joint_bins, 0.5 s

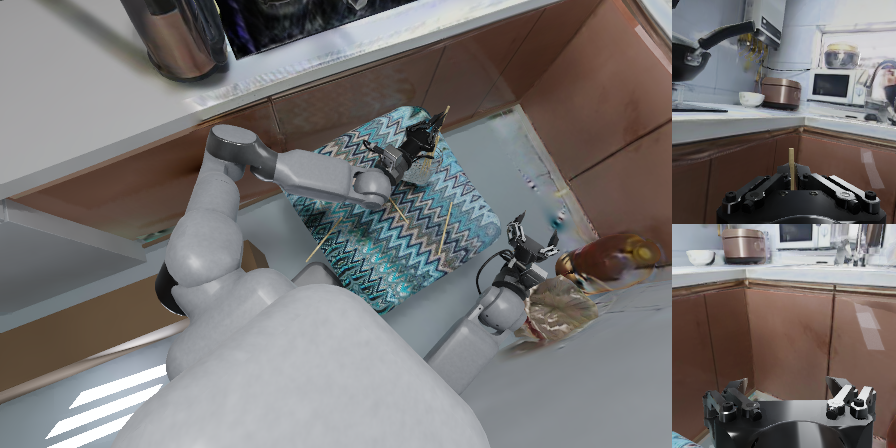R joints -56 82 29 97 5 -27 -7, 657 -198 274, 95 14 -27, 15 -99 0, 88. L joints 19 -49 45 -93 -57 -23 -52, 682 178 335, 100 3 2, 3 -99 12, 5. Camera 100 9 1148, 19 19 -96, 71 -71 0

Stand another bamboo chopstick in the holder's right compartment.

128 128 128 128 128 128 128 255 140 112 135 160 137 105 136 0
